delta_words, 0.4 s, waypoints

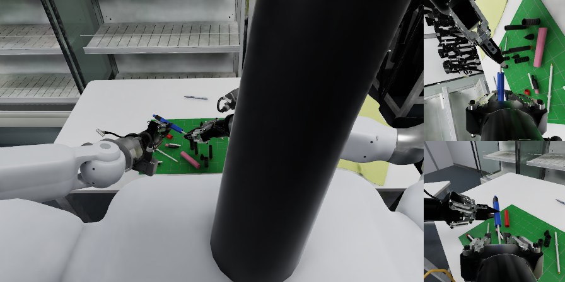R -92 587 602, -75 54 39, 55 16 82, 24. L -147 582 638, 37 39 84, -31 91 -29, 14. Camera 688, -2 71 70, 100 3 0

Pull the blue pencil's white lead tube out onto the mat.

R right 3 away 3 tipaway 0 close 24 L right 0 tipaway 0 close 14
